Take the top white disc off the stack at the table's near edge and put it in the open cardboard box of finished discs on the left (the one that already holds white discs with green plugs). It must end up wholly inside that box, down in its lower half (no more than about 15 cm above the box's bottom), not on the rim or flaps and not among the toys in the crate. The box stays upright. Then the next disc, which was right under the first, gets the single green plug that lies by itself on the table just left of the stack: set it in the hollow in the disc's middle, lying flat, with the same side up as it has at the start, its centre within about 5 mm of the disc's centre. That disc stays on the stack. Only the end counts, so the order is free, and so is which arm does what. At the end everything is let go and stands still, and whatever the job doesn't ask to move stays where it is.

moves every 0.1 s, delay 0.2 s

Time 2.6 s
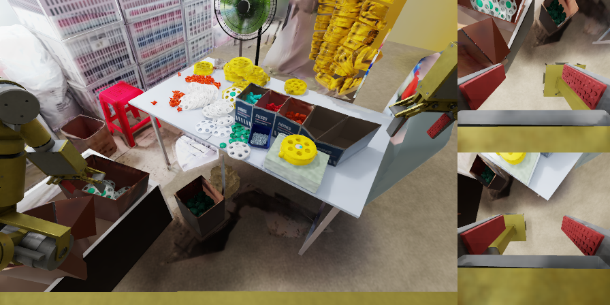C548 R607591341498600499600502494085e639563311 L395648340503600499600497500084e382619296 E500548

B519498480
B519498479
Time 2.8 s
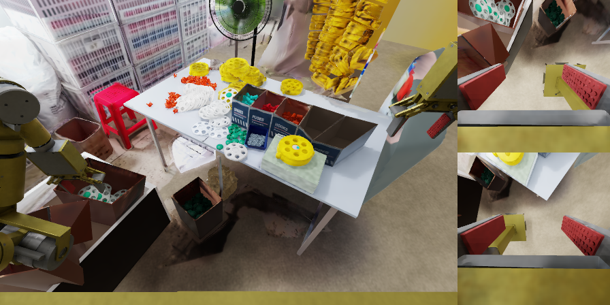C549 R606592342498600499600502495085e638564312 L394649339503600499600497501084e382619295 E500548

B519498480
B519498479
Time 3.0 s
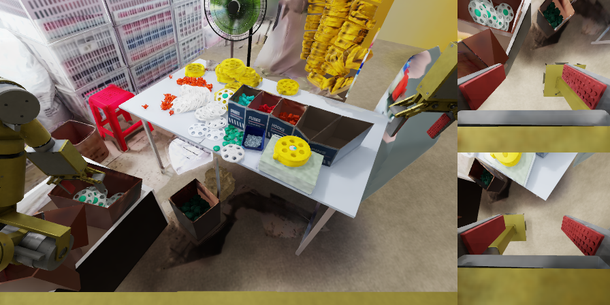C548 R607589343498600499600502496085e639561314 L395646338503600499600497502084e384617294 E500548

B519498480
B519498480
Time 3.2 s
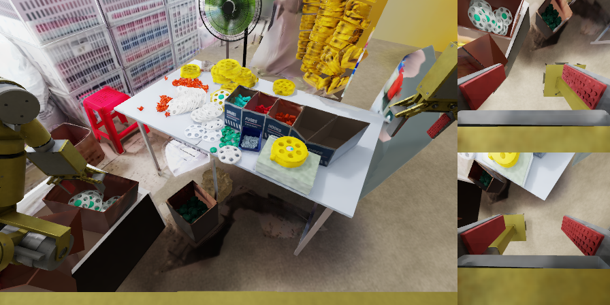C549 R604590339498600499600502495085e636562309 L392647336503600499600497501084e380617292 E500548

B519498480
B519498480
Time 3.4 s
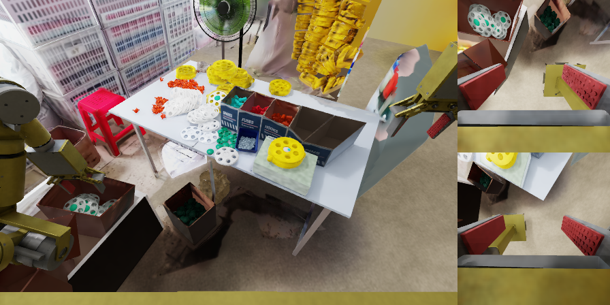C549 R606591342498600499600502495085e639563312 L394648339503600499600497501084e382619295 E500548

B518498480
B518498479
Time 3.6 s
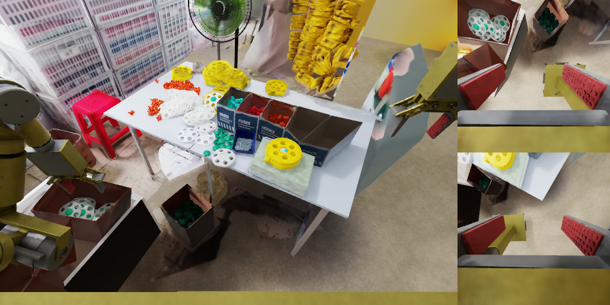C549 R604587340498600499600502495085e637559310 L392644336503600499600497501084e381614292 E500548

B518498479
B519498479
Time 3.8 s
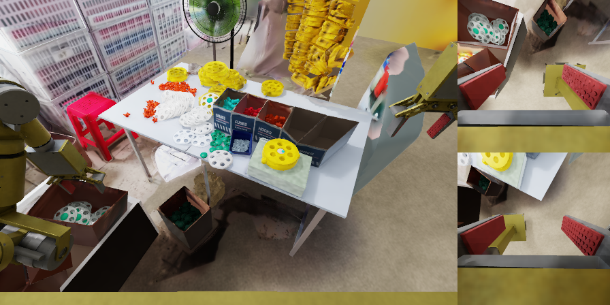C549 R607591343498600499600502495085e639563313 L394647339503600499600497501084e383618295 E500548

B519498480
B519498480
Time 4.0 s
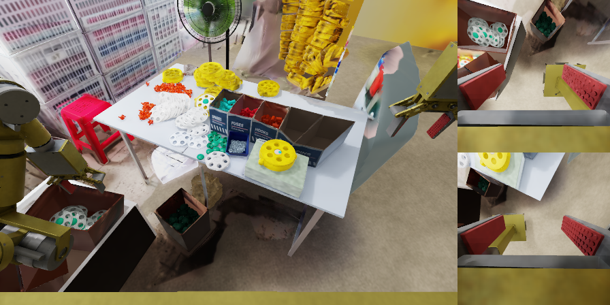C549 R609588342498600499600502495085e641560312 L397645339503600499600497501084e385616295 E500548

B519498480
B519498480
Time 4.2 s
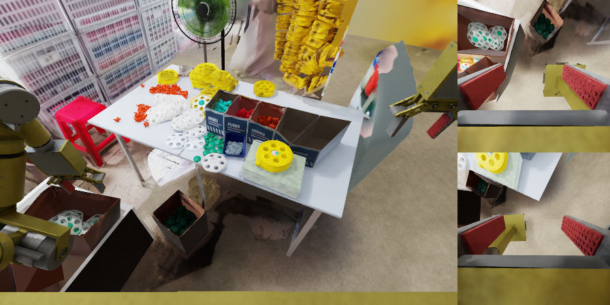C549 R607592341498600499600502495085e639564311 L395649338503600499600497501084e383620294 E500548

B519498480
B519498480
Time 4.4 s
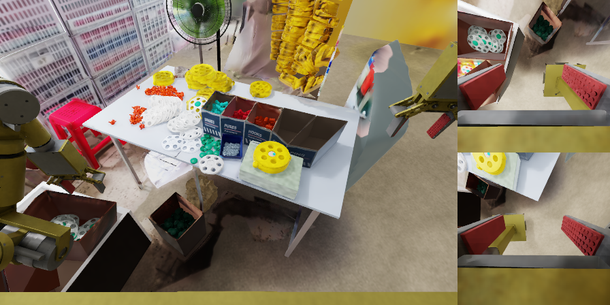C549 R607592341498600499600502495085e639564311 L395649338503600499600497501084e383620294 E500548

B519498480
B519498479
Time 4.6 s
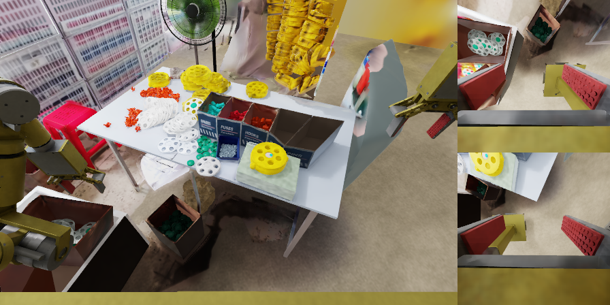C548 R607589342498600499600502495085e639561312 L395645338503600499600497501084e383616294 E500548

B519498479
B519498479
